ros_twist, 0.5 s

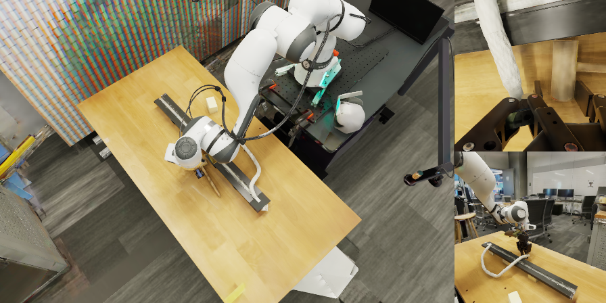R 668 -6 28, -16 -22 -96, 14 96 -24, 41. Camera 921 496 1218, -30 -35 -89, -76 65 0

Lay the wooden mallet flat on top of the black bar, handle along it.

twist: {linear: {x: -0.001, y: 0.001, z: 0.001}, angular: {x: -0.01, y: 0.00, z: 0.00}}
gripper: {position: 0.040}
